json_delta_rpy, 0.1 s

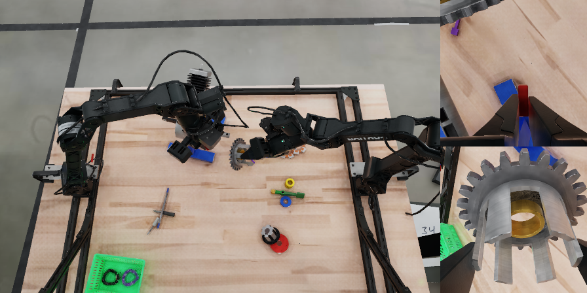R 64 -82 144, -12 79 -60, 34 -54 -77, 67. L 86 54 179, -16 -23 -96, -78 62 -2, 6. Camera -276 -16 1053, 38 2 -92, 0 -100 -3

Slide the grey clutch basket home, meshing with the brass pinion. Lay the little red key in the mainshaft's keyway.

{"right": {"position": {"x": 9.8, "y": -2.6, "z": 1.8}, "rotation": {"roll": 3.5, "pitch": -7.5, "yaw": 2.0}, "grip": 0.69}, "left": {"position": {"x": 18.2, "y": -3.7, "z": 6.2}, "rotation": {"roll": -0.4, "pitch": 0.5, "yaw": 6.9}, "grip": 0.00}}
